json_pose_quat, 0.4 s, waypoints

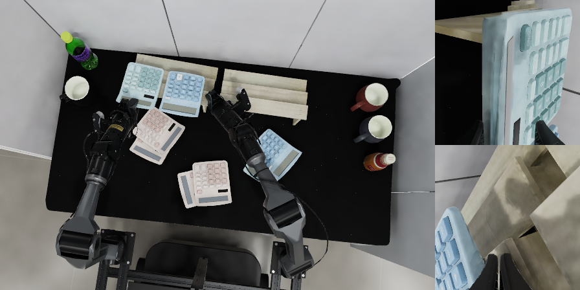R 514 10 131, 64 49 -59, -48 -35 -81, 0. L 459 250 163, 77 -15 -63, 62 -6 78, 26. Camera 192 -39 1394, 13 1 -99, 7 -100 0
{"right": {"position": [0.514, 0.010, 0.131], "rotation": [0.405, -0.798, 0.399, -0.199], "gripper": 0.000}, "left": {"position": [0.459, 0.250, 0.163], "rotation": [0.343, 0.680, 0.592, 0.264], "gripper": 0.026}}

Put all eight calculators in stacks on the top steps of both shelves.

{"right": {"position": [0.512, 0.010, 0.124], "rotation": [0.394, -0.806, 0.398, -0.191]}, "left": {"position": [0.456, 0.250, 0.153], "rotation": [0.335, 0.684, 0.596, 0.255]}}
